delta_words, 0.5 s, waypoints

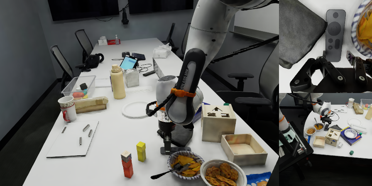R 78 601 676, -1 100 -2, -12 -2 -99, 61. Camera 625, -4 42 91, 100 8 0

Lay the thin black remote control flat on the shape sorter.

R left 1 down 12 away 6 tipaway 1 tipright 1 open 1
